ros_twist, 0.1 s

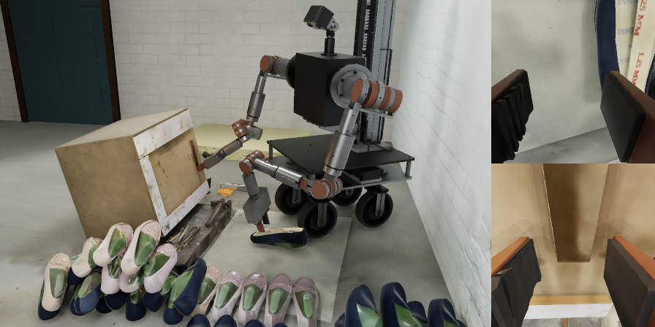R 462 -292 257, 64 -50 -59, -61 -79 1, 38. L 326 191 150, -28 -1 -96, -71 -67 22, 43. Camera 945 1679 1012, -32 -88 -34, -94 34 0

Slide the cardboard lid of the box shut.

right_twist: {linear: {x: -0.129, y: 0.101, z: 0.008}, angular: {x: 0.00, y: 0.02, z: 0.03}}
right_gripper: {position: 0.038}
left_twist: {linear: {x: 0.000, y: 0.000, z: 0.000}, angular: {x: 0.00, y: 0.00, z: 0.00}}
left_gripper: {position: 0.043}
